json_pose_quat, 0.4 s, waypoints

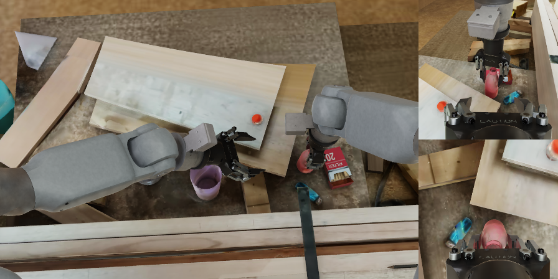R 501 -248 64, 0 0 -100, 99 -11 0, 45. L 477 -107 188, 15 -75 -64, -98 -19 0, 76. Camera 111 25 1297, 35 -2 -94, -6 -100 0
{"right": {"position": [0.501, -0.248, 0.064], "rotation": [0.002, -0.745, -0.667, 0.001], "gripper": 0.045}, "left": {"position": [0.477, -0.107, 0.188], "rotation": [0.270, 0.700, -0.575, 0.326], "gripper": 0.076}}

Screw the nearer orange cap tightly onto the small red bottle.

{"right": {"position": [0.501, -0.248, 0.067], "rotation": [0.002, -0.742, -0.670, 0.000], "gripper": 0.072}, "left": {"position": [0.477, -0.163, 0.143], "rotation": [0.259, 0.718, -0.554, 0.333], "gripper": 0.075}}
